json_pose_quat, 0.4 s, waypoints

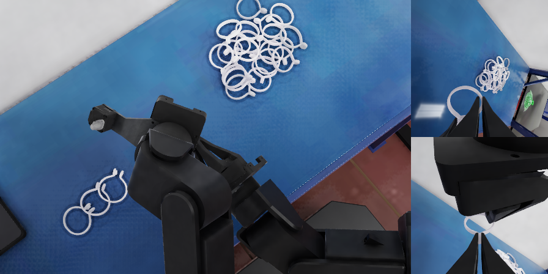R 496 36 123, 100 7 4, 3 -80 60, 3. L 536 33 146, 46 -47 -75, 36 -67 64, 3. Base. Camera 328 142 885, 21 -15 -97, -59 -80 0
{"right": {"position": [0.496, 0.036, 0.123], "rotation": [0.203, 0.648, 0.244, 0.693], "gripper": 0.003}, "left": {"position": [0.536, 0.033, 0.146], "rotation": [0.311, 0.899, 0.260, 0.166], "gripper": 0.003}, "base": [0.000, 0.000, 0.000]}

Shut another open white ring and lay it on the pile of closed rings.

{"right": {"position": [0.496, 0.032, 0.114], "rotation": [0.211, 0.650, 0.253, 0.685], "gripper": 0.000}, "left": {"rotation": [0.311, 0.899, 0.259, 0.165], "gripper": 0.020}}
